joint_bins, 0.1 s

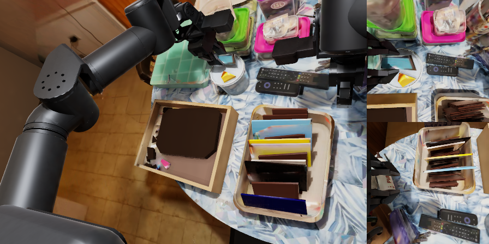R joints -101 -37 119 -98 -45 54 54, 422 -194 161, -23 2 -97, 97 -9 -23, 32. L joints -88 17 -114 -48 31 16 -62, 590 131 147, -2 -16 -99, -99 14 -1, 31. Camera 156 -173 743, 29 53 -79, 16 -85 -51

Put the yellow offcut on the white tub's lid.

128 128 128 128 128 128 128 78 129 126 128 131 127 124 128 32
